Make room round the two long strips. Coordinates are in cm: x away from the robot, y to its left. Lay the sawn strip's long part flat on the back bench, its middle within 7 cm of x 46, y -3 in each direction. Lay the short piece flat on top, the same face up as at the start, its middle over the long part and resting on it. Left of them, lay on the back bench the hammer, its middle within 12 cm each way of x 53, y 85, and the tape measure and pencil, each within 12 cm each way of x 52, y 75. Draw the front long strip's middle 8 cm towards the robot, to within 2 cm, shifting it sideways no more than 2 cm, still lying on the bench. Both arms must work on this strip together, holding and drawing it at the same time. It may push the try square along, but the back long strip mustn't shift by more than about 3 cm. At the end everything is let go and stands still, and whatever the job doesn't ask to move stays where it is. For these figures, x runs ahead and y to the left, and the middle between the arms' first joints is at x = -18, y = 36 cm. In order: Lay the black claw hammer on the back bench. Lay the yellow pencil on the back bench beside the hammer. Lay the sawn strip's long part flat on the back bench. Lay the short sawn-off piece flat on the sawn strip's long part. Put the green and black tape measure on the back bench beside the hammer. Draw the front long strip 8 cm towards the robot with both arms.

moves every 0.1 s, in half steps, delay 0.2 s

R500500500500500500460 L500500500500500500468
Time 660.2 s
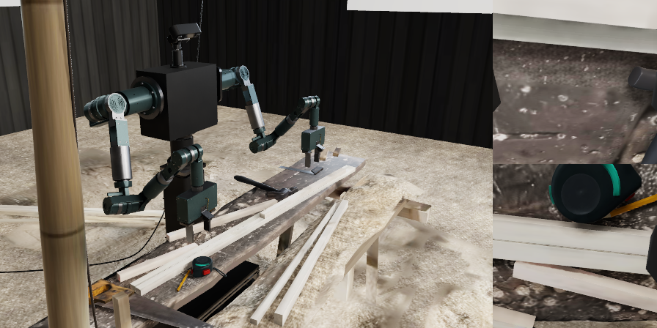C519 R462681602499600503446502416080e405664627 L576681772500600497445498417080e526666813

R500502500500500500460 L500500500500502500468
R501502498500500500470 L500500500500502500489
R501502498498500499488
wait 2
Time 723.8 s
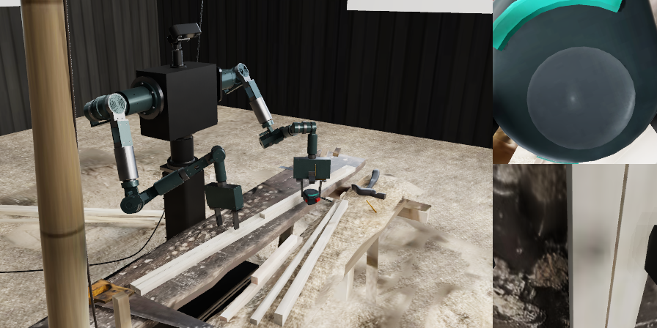C519 R483704659513599489577483438078e403668638 L574696718500599489400500505064e542651800

L641462553487490500490e549446528
L584472534493492499490e527466518
L531488513e510486506
L504498501
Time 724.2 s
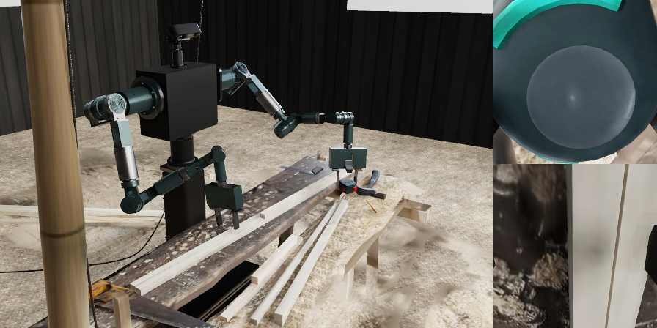C519 R483704659513599489577483438078e403668638 L609690729500598480400500497064e556638808

hold
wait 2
L501534498e494510500
L501600498e482528500
L497612503e479530500
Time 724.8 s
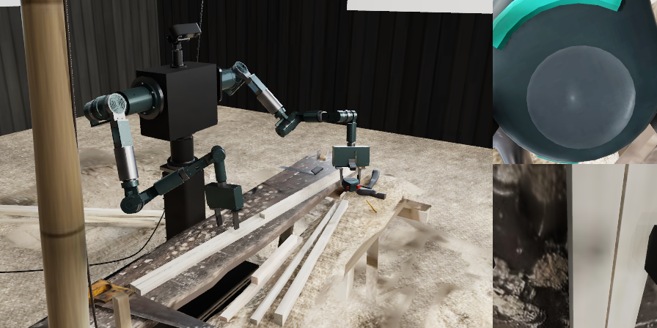C519 R483704659513599489577483438078e403668638 L612690730501598479400500496064e556637808

L495560506e489516501
L497512500
hold
hold
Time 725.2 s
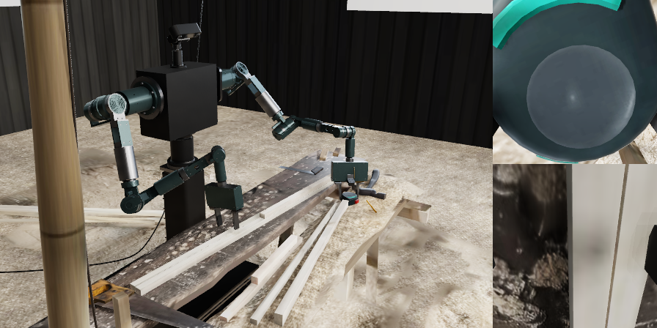C519 R483704659513599489577483438078e403668638 L611706730500598480400499496064e554641808

hold
L500500500500500500514
L500500500500500500514
L500500500500500500510
hold
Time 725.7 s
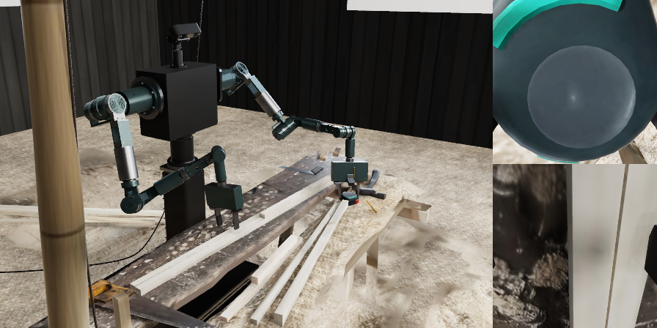C519 R483704659513599489577483438078e403668638 L611706730500598480400499496072e554641808

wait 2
L500462500
L500426500
L504416519502516494500
L506418539505530488500
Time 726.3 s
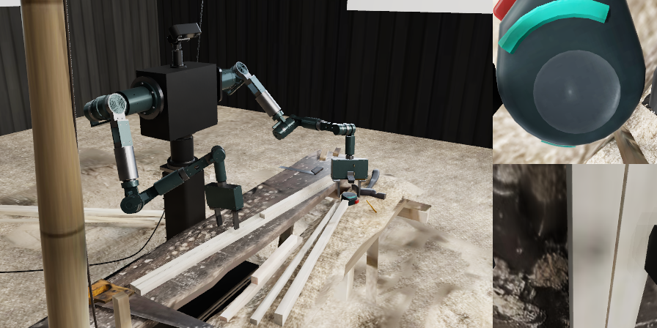C519 R483704659513599489577483438078e403668638 L611698729500598479400500497077e555639809

L509420557506532487500
L509420570507534488500
L511420574507534488500
L512418576507532488500
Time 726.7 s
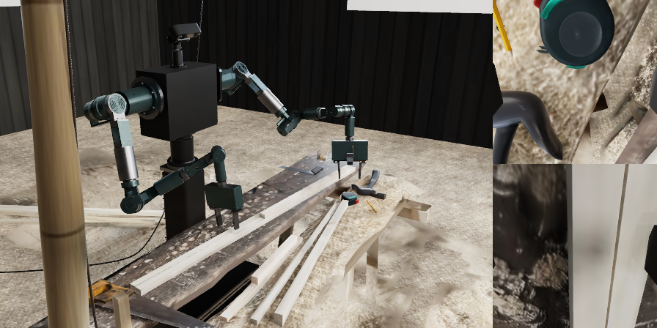C519 R483704659513599489577483438078e403668638 L612680741504598483403508522077e559635817

L508454543504516493500
L504488511
hold
hold
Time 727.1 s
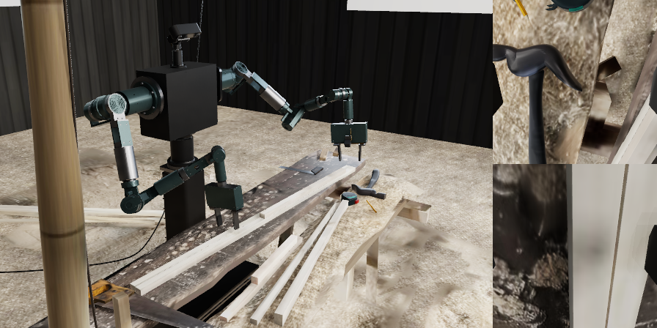C519 R483704659513599489577483438078e403668638 L614669751508599486408512536077e562631825

hold
L501508508e498506506
L507528532499504502500e489520525
L511552564496508505500e478536547
L516570599496510505500e466548568
L517580629496512502500e455552585
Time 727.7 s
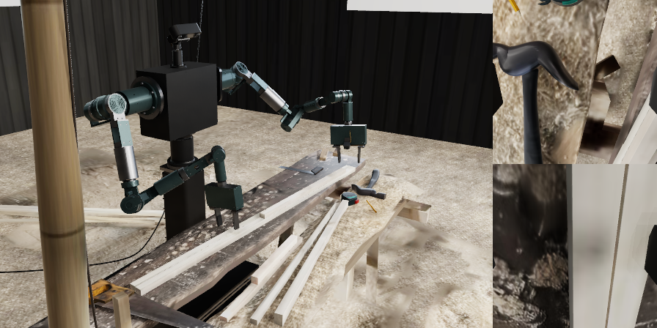C519 R483704659513599489577483438078e403668638 L615675758506599484409511539077e559636831

L516582652498512499500e446548595
L513576671501512496500e440540599
L509564678504514493500e436530598
L506548675509514489500e438516592
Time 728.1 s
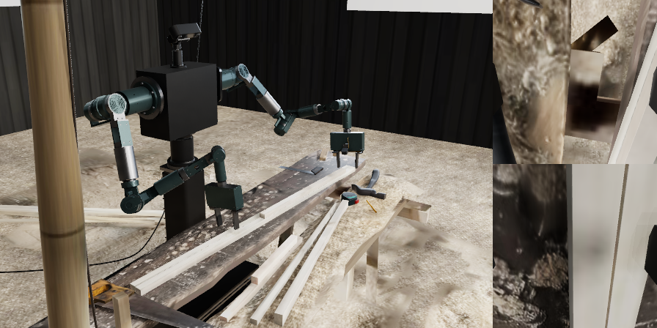C519 R483704659513599489577483438078e403668638 L619690784505598481413513547077e551644846

L501532666512514489500e443506583
L501518642511512491500e452500569
L500506605509510492500e466496550
L499502560507506495500e478496529
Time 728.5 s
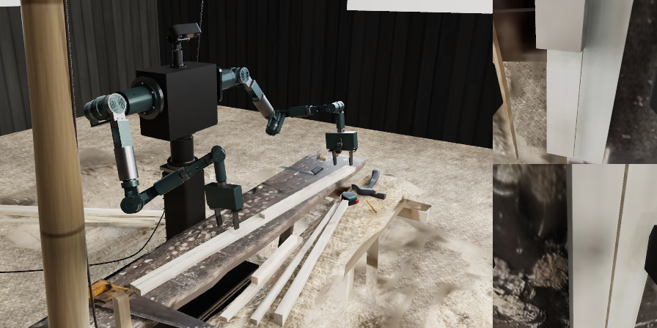C519 R483704659513599489577483438078e403668638 L620698820511598486420517557077e538648865

L500502521e493498512
L499500504
hold
hold
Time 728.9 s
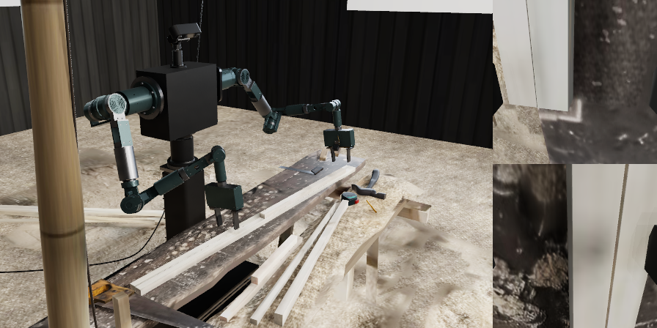C519 R483704659513599489577483438078e403668638 L621698831514598489422518561077e534647871

hold
L505512497e501502496
L513534490e505506488
L511540491e505506488
L504518495e502502494
hold
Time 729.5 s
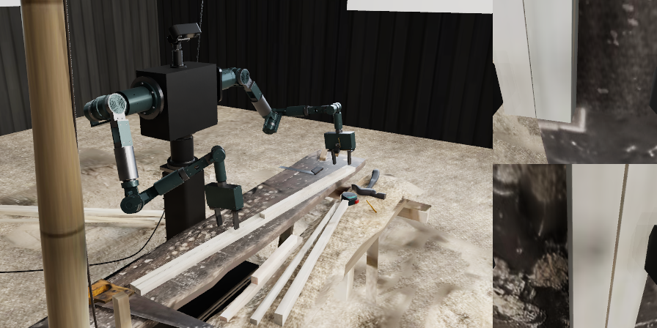C519 R483704659513599489577483438078e403668638 L622704830514598489422517561077e534647870

hold
hold
hold
R500504500500500500460 L501504498500502500461
R500506500500500500460 L501506498500502500461
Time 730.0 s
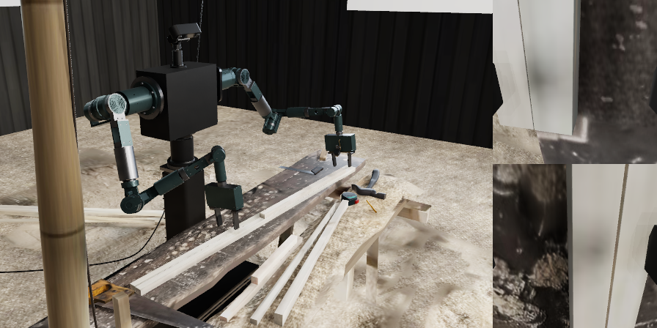C519 R483704659513599489577483438078e403668638 L622704830513598489422517561077e535648869

R500506500500500500483 L500506500500500500483
R501506498 L500504500
R501506498 L500504500
R500506500e500494484 L501504498
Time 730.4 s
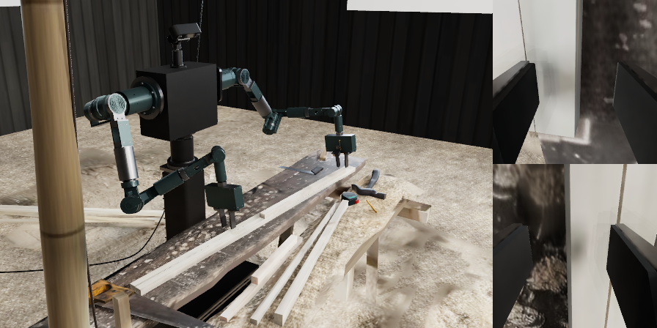C519 R484704659514598489576482438038e403668638 L623705829514598489423518561039e535648869

R498504499e503494481 L501504498
R501504496 L500504500
R501506498 L500504500
R500504500 L500504500
